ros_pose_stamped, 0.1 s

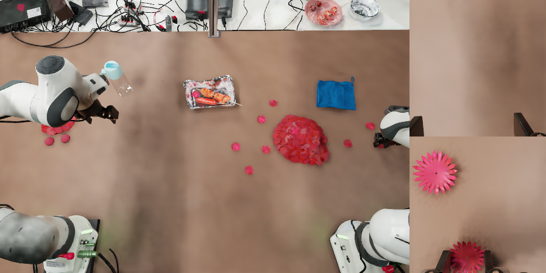R 379 -704 13, 0 0 -100, -8 -100 0, 35. L 400 416 181, 0 0 -100, 1 -100 0, 87. Camera -2 4 1070, 36 3 -93, 2 -100 -2
right_pose: {position: {x: 0.3789, y: -0.7038, z: 0.0134}, orientation: {x: -0.999, y: 0.040, z: 0.000, w: 0.001}}
right_gripper: {position: 0.0348}
left_pose: {position: {x: 0.3999, y: 0.4159, z: 0.1814}, orientation: {x: -1.000, y: -0.007, z: -0.001, w: 0.001}}
left_gripper: {position: 0.0873}

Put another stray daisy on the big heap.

right_pose: {position: {x: 0.3791, y: -0.6989, z: 0.0273}, orientation: {x: -0.999, y: 0.040, z: 0.000, w: 0.001}}
right_gripper: {position: 0.0003}
left_pose: {position: {x: 0.4000, y: 0.4158, z: 0.1815}, orientation: {x: -1.000, y: -0.007, z: -0.001, w: 0.001}}
left_gripper: {position: 0.0879}
